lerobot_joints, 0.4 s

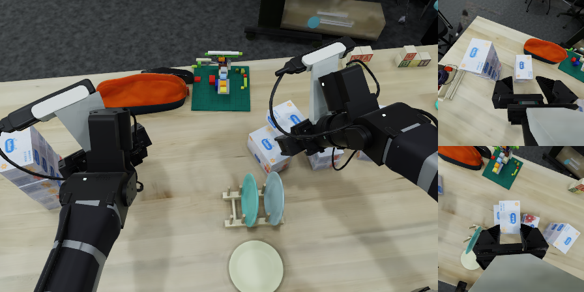R joints 17 88 68 -37 -3 -5, 386 -119 133, 50 22 -84, 39 -92 0, 56. L joints -6 75 54 -24 -24 -22, 382 285 164, 68 33 -65, 44 -90 -1, 79. Camera 19 90 768, 49 -5 -87, -11 -99 0
{"right_j1.pos": 16.9, "right_j2.pos": 88.4, "right_j3.pos": 68.1, "right_j4.pos": -36.6, "right_j5.pos": -3.4, "right_j6.pos": -5.2, "right_grip.pos": 60, "left_j1.pos": -6.4, "left_j2.pos": 74.7, "left_j3.pos": 54.0, "left_j4.pos": -24.3, "left_j5.pos": -23.7, "left_j6.pos": -21.8, "left_grip.pos": 85}

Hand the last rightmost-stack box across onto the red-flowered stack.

{"right_j1.pos": 23.5, "right_j2.pos": 91.0, "right_j3.pos": 61.8, "right_j4.pos": -27.4, "right_j5.pos": 0.6, "right_j6.pos": 1.1, "right_grip.pos": 46, "left_j1.pos": -4.4, "left_j2.pos": 81.1, "left_j3.pos": 49.8, "left_j4.pos": -12.7, "left_j5.pos": -20.8, "left_j6.pos": -19.1, "left_grip.pos": 86}
